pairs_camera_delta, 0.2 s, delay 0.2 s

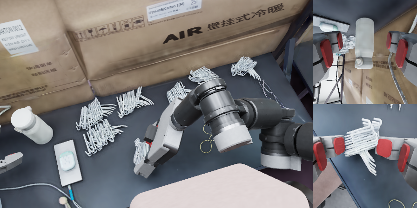R -36 159 854, -33 44 83, 31 -79 54, 43. L -447 119 824, 62 -31 72, -68 -67 29, 106. Camera 897, 0 -40 -92

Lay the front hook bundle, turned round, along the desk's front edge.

R: position x=+0 y=+7 z=+13 rotation rx=-0.3 ry=+0.0 rz=+0.2 grip=-41 | L: position x=+0 y=+0 z=+0
